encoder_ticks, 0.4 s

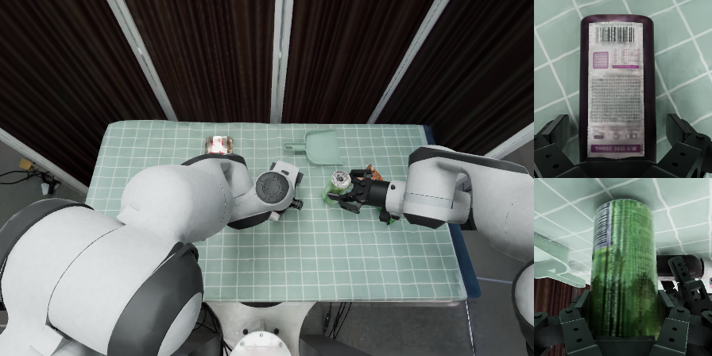R joints -46 25 30 -134 75 130 -15, 522 -229 93, 36 79 -49, -91 41 0, 56. L joints -22 31 -5 -127 42 174 -90, 506 -66 22, 28 -11 -95, -38 -93 0, 85. Camera 183 -11 888, 41 -1 -91, 2 -100 2
1521,2334,2384,523,2905,3522,1879,56,1795,2398,1990,599,2524,4028,1024,85

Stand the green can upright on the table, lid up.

1523,2334,2383,523,2905,3526,1879,22,1795,2398,1990,600,2524,4028,1024,81
